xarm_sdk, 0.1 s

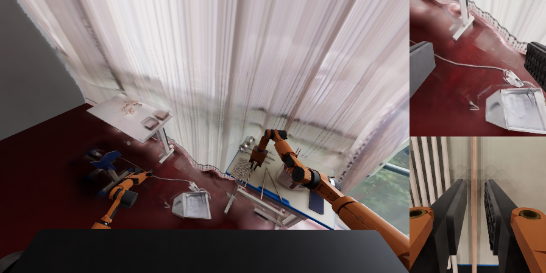R 601 -333 36, -1 0 -100, -52 -85 0, 15. L 553 401 70, 74 2 -67, 2 -100 0, 72. Base. Camera 56 1 883, 71 1 -70, 0 -100 -1
right.set_servo_cartesian([600.9, -333.0, 36.1, 179.8, 0.3, -31.6])
right.set_gripper_position(176)
left.set_servo_cartesian([552.6, 401.0, 69.9, -180.0, -48.1, 1.3])
left.set_gripper_position(845)
base.move(0.0, 0.0, 0.0)

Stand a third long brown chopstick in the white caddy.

right.set_servo_cartesian([601.4, -333.5, 30.2, 179.8, 0.3, -31.6])
right.set_gripper_position(198)
left.set_servo_cartesian([552.6, 401.3, 70.2, -179.9, -48.2, 1.1])
